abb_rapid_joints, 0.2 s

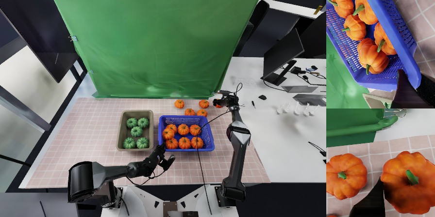R joints -14 144 -133 5 50 -8, 613 -429 62, 55 -8 -83, -13 -99 1, 78. L joints -68 83 -36 73 32 1, 225 43 92, 66 -28 -70, -52 50 -69, 18. Camera -68 57 852, 62 -3 -78, -1 -100 3
T_ROB_R: MoveAbsJ [-13.9,144.2,-133.3,4.8,50.2,-7.7], vmax, fine, tool0;
T_ROB_R: g_MoveTo 78.2;
T_ROB_L: MoveAbsJ [-67.9,83.4,-36.2,72.7,31.9,0.7], vmax, fine, tool0;
T_ROB_L: g_MoveTo 18.5;

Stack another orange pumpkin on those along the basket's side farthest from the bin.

T_ROB_R: MoveAbsJ [-9.0,131.6,-119.1,-4.1,50.2,7.6], vmax, fine, tool0;
T_ROB_R: g_MoveTo 72.4;
T_ROB_L: g_MoveTo 13.4;
